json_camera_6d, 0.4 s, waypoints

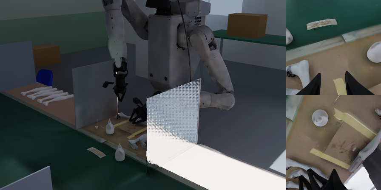R -134 28 1862, -3 92 39, 20 -38 90, 0. L -59 152 1812, -74 64 -20, -47 -30 83, 35. Camera 868, 0 -94 -34
{"right": {"position": [-0.134, 0.028, 1.862], "rotation": [-0.980, -0.104, 0.172, 0.199, -0.380, 0.903], "gripper": 0.000}, "left": {"position": [-0.059, 0.152, 1.812], "rotation": [-0.475, -0.707, -0.525, -0.475, -0.296, 0.829], "gripper": 0.035}}

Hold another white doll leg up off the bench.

{"right": {"position": [-0.137, 0.030, 1.866], "rotation": [-0.980, -0.098, 0.174, 0.199, -0.387, 0.901], "gripper": 0.000}, "left": {"position": [-0.047, 0.180, 1.798], "rotation": [-0.480, -0.665, -0.572, -0.551, -0.279, 0.787], "gripper": 0.036}}
